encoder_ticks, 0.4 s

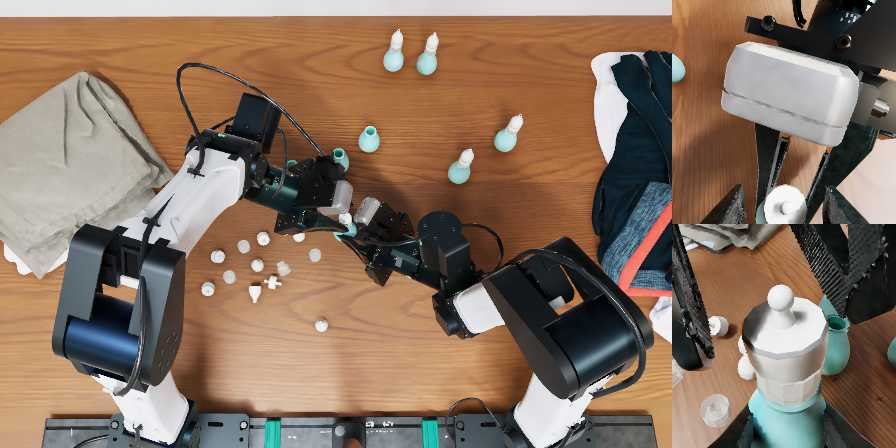R joints 28 108 24 60 -29 -11, 308 5 68, 48 80 -36, 85 -52 -1, 27. L joints -16 108 71 -43 55 79, 309 14 131, -13 -81 -57, -98 18 -3, 38. Camera 24 30 908, 33 -1 -94, 0 -100 1
2365,3280,2325,2730,1722,1918,27,1864,3278,2856,1556,2672,2952,38

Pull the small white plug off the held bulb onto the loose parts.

2365,3280,2325,2730,1722,1918,16,1864,3277,2856,1556,2672,2952,9
